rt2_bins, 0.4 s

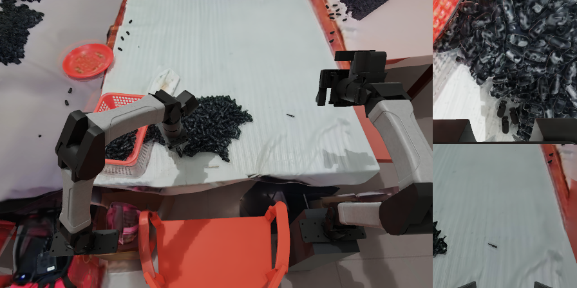R 339 -390 225, 76 -1 -65, -2 -100 -1, 74. L 291 99 43, 20 10 -97, 43 -90 -1, 19. Camera -183 -11 845, 52 -3 -85, -5 -100 0

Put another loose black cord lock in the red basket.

0 128 128 128 128 128 128 0 127 128 116 128 128 128 185
